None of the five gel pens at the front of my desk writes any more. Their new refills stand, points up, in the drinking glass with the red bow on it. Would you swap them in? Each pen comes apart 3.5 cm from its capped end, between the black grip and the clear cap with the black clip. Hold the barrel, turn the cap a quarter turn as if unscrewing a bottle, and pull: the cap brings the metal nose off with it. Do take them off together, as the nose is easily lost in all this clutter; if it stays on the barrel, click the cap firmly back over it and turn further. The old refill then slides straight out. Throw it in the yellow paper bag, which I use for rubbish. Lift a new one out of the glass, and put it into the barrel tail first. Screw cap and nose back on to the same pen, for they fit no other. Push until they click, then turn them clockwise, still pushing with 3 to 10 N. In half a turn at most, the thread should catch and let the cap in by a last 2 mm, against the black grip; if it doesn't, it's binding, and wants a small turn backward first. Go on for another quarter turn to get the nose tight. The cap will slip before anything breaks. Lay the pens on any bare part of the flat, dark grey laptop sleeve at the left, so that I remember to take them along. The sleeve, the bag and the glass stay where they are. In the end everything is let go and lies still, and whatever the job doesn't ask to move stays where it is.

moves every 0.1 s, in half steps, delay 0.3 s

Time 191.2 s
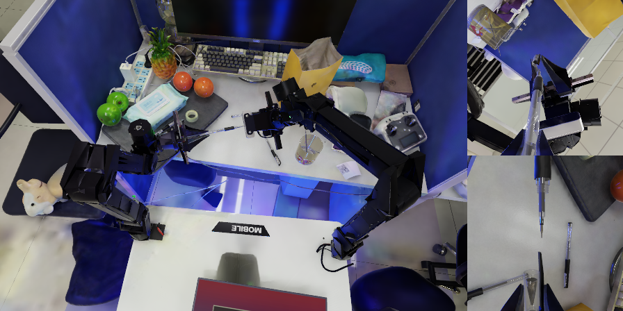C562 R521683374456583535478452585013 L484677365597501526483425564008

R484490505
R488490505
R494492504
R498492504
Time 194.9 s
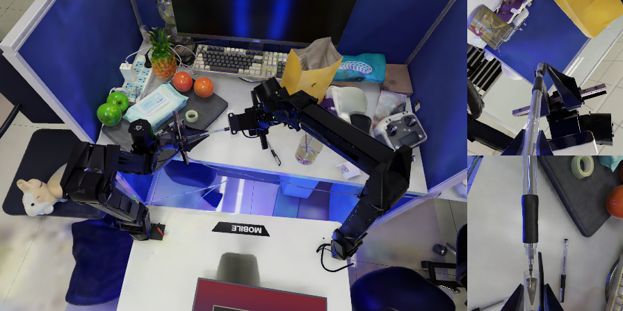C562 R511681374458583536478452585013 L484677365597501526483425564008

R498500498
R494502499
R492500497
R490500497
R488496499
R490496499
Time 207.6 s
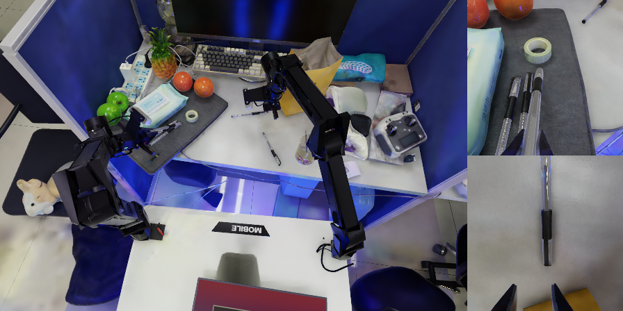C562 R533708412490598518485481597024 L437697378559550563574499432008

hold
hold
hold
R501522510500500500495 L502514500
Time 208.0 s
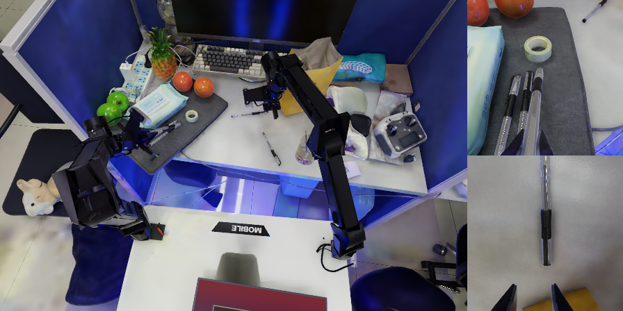C562 R533708412490598518485481597024 L437698377559551563574498433008

R500544522502498500495 L502530500
R496568528 L495548492
R494584527 L489552487
R494562519 L489538489
R495544512 L489550487497496506492
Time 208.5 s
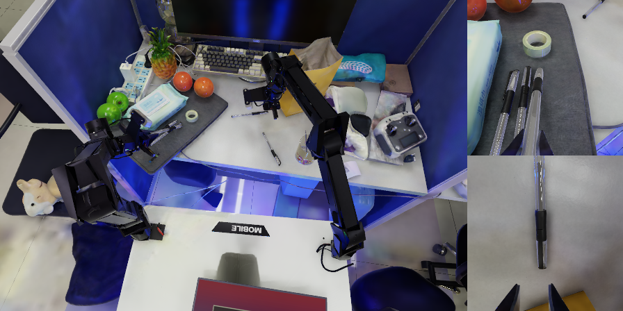C562 R533713415490598519484479597019 L437702377560550563574497433008

R495532508 L487562485493494507492
R497522508 L485570485491494507492
R498518502 L485564489493494507492
R498512500 L489544493495496506492
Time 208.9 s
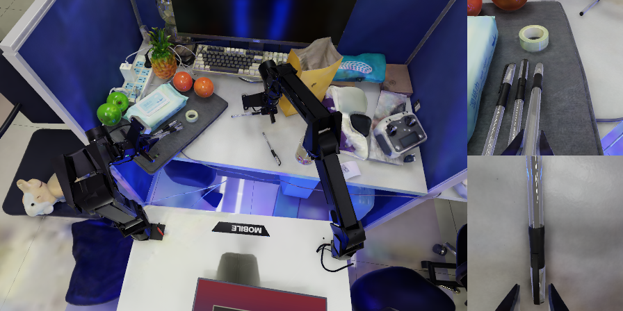C562 R532721417490598519484479596019 L436708376562546564572498431009

R498510500 L490526495495496508492
R500510498498500500480 L492518495495496506514
R500510498498500500480 L492516495493494507509
R498510498498500500492 L494514495494496504507
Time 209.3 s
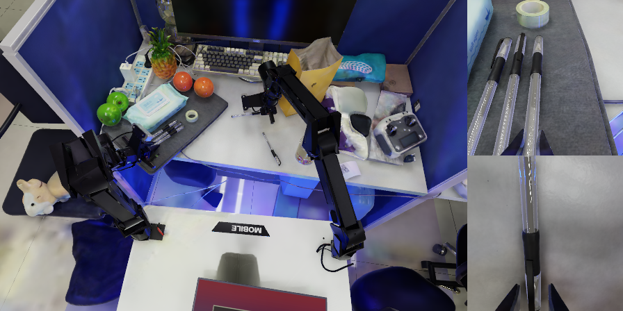C562 R532722418490598520484479596019 L435714375562547563572498431008

R498508498500500500492 L500508496
R500508498500500500492 L500504498
R500508498 L500504498
R500508498 L500504498
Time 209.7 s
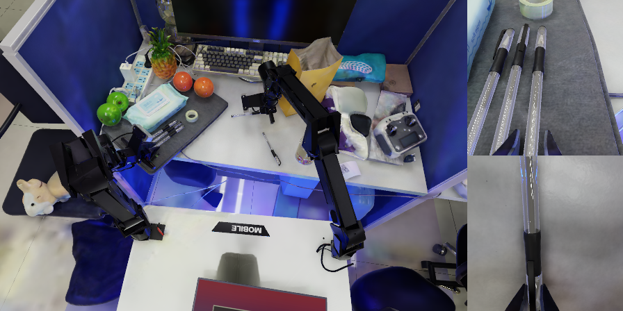C562 R532722418490598520484479596008 L434716374559549563574498432017

R500508498 L500504498
R503486492 L498478496
R505464486 L497452492
R501432458502500502492 L523418488505510492506
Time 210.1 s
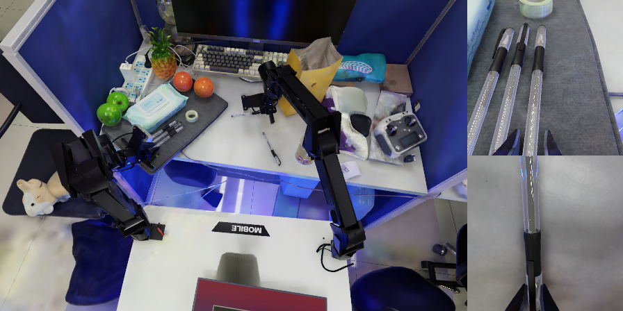C562 R532722418490597520484478596008 L434716374559549563574498432017

R495404440510498503492 L553404482509520483506
R481400443518496504492 L573420482512526477500
R476420450519496506492 L575442486512526477500
R482440449514498505492 L571456488512524477500
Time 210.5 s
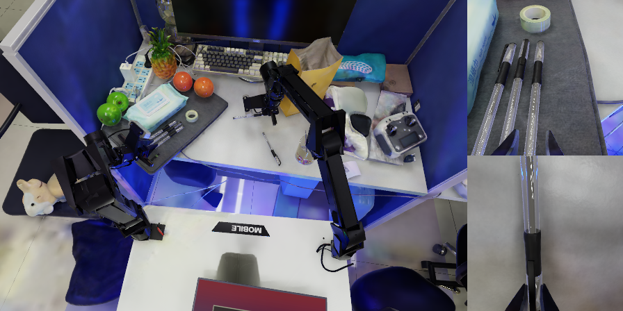C562 R534714410490598519483480596008 L437704372562548562571498430022

R492460471510500503492 L546466494511516485500
R488454471512500503492 L546466496511516485500
R487452459514500503492 L556462493513518483500
R481440445514498505492 L569454490514524479500
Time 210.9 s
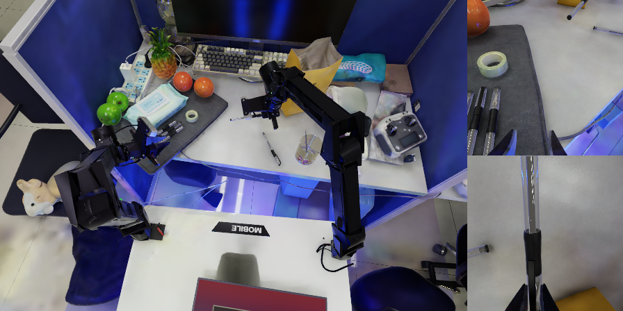C562 R530704401487596526481472594008 L448698370574538555561494421023

R486452471512500505492 L546464494511516483500
R490456471512500503492 L544464494511516483500
R491454459512500503492 L555462491513520483500
R483440445514498505492 L567452490516524481500
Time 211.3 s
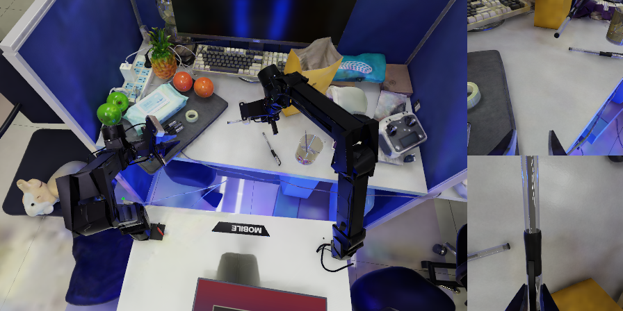C562 R527695393485593532479465591008 L459693369583527548552494415023

R485454467512500505492 L544464494511516485500
R486464471510500503492 L540466495511514485500
R485466467508500501492 L546468492509516485500
R481458463510500503492 L548464492513518487500
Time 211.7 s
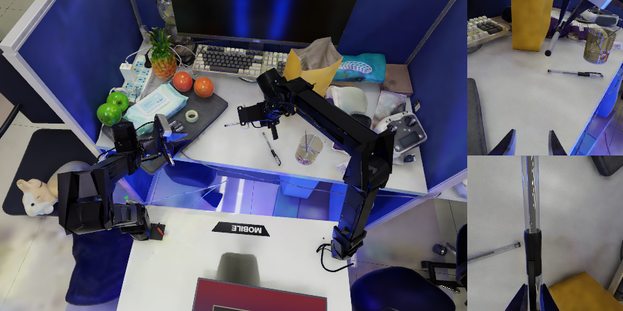C562 R525687384483591538478459588008 L469688367590517541542494409023

R485462467508500503492 L538466495511514489500
R492474477506502501492 L530474494509512491500
R491482483 L526478496507510491500
R487488487 L522482496507508493500
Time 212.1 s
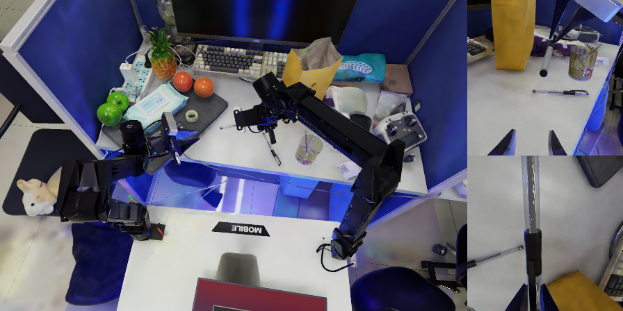C562 R523683379482589542477455586008 L475684367594509534535495406023

R485490491 L518482497507506493500
R485488493 L514484497508506495500
R486488495504502502492 L514484499506504496500
R486492495 L516484499506504496500
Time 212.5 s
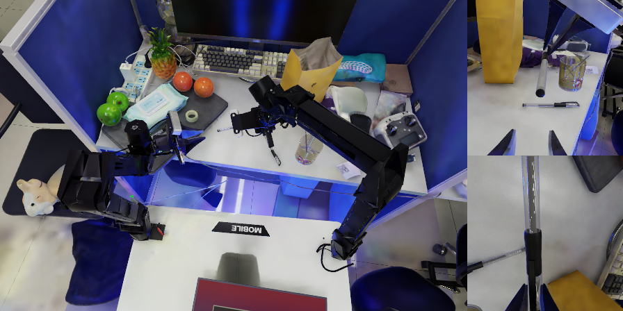C562 R521681376482589543477454586008 L480682366596504529529495404023

R488492495 L514484501508504495500
R492492499 L508486501506502498500
R498492500 L502488502506502498500
R500494502 L500490502
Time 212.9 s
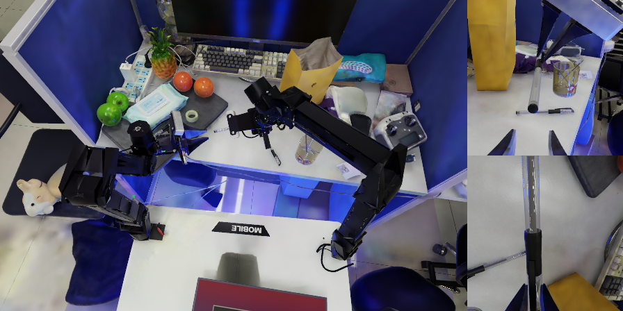C562 R518680374482588544477453585008 L483681365597501525525496403023

R500494502 L500492502
R498494502 L502492502
R498494502 L502492502
R498496502 L500494502
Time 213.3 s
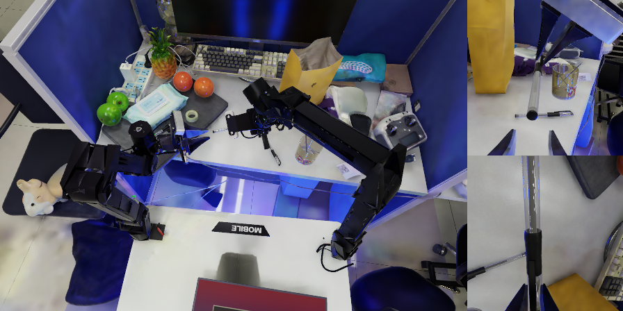C562 R518680374482588544477453585008 L483680365597500525525496403023

hold
hold
hold
hold
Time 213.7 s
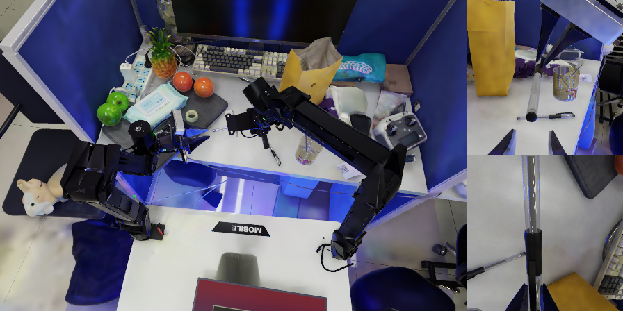C562 R517679374482588544478452585008 L484679365597500525525498403023

R481504494
R469506489500498500492
R467506489
R475502494
R480500496
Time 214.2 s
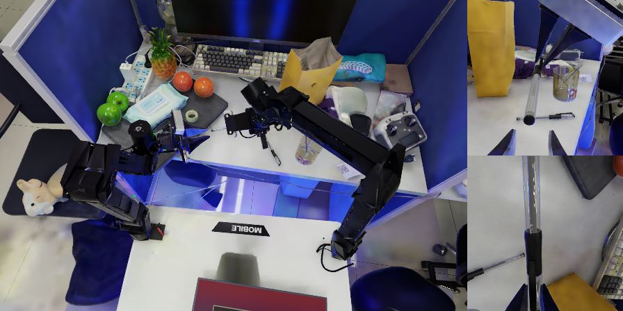C562 R515679374482588545478452585008 L484679365597500525525498403023

R481500494
R484502495
R486502495
R488502495
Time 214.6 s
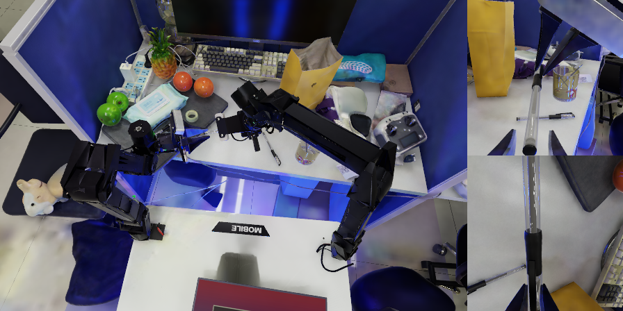C562 R510680372481588544477452585008 L484679365597500525525498403023

R494500497
hold
L500500500500500500477
L500500498500500500477
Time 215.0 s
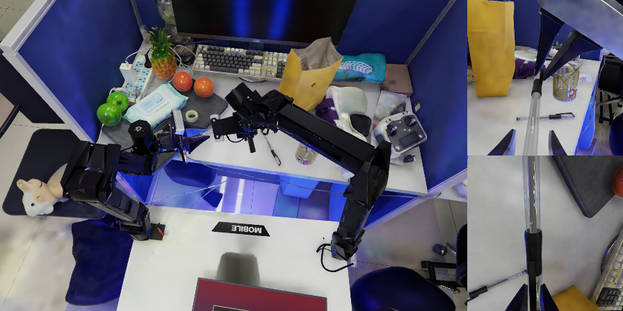C562 R507680371481588544477452585008 L484679365597500525525498403023

L500500500500500500489
L500500498500500500492
L500500498500500500492
L500500498500500500492
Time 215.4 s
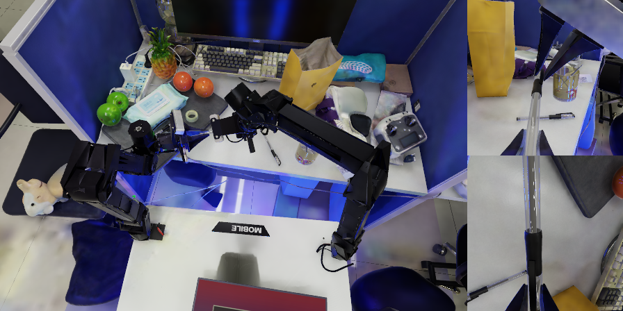C562 R507680371482588544477452585008 L484679365597500525525498403008

R500502502500500500514
R500502502500500500510
R500500500500498500507
hold
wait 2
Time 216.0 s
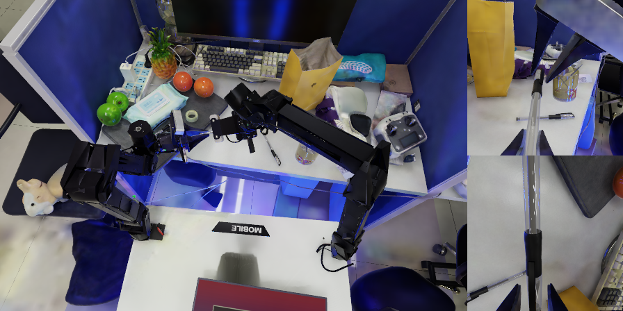C562 R507680371482588544477452585018 L484679365597499525525498403008

R498504502
R496508504
R496506502
R496506502
R498504500
R498504500
hold
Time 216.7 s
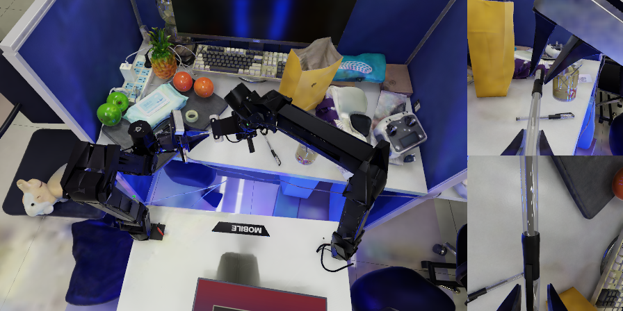C562 R507680372481588544477452585018 L484679365597499525525498403008

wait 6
R500502500500500500482
R500502498500502500482
R500500500500502500490
R502500500502500500490
